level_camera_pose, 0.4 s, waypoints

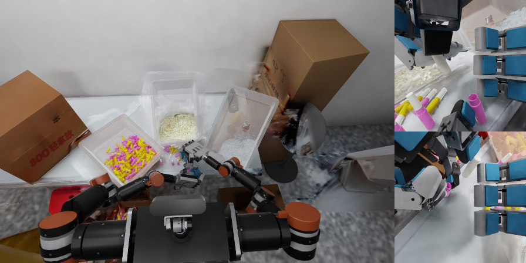R -70 1266 563, -24 92 -32, 24 -27 -93, 3, tips -98 -73 130, -86 -91 121, -54 -95 104, -29 -110 98. L -38 1335 550, 2 15 99, 100 -6 -1, 10, tips -101 72 131, -88 97 123, -56 102 111, -30 115 102. Camera 1370, 1 84 53, 100 -1 0
R483816391476592468524473407003t500500500i500500500m500500500r500500500 L491834387502515599600494499010t500500500i500500500m500500500r500500500

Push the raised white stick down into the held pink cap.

R485821388479593471524476406002t500501501 L491834387502516599600494499009
